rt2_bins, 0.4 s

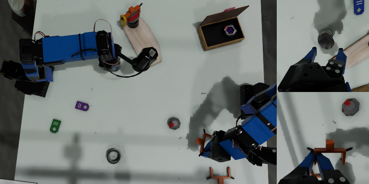R -144 -192 78, -29 24 -93, 92 -19 -34, 4. L 65 89 89, 1 -4 -100, 99 -12 1, 47. Camera -118 1 722, 16 2 -99, 12 -99 0

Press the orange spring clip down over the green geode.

0 128 128 128 128 128 128 255 128 128 128 131 123 1 147
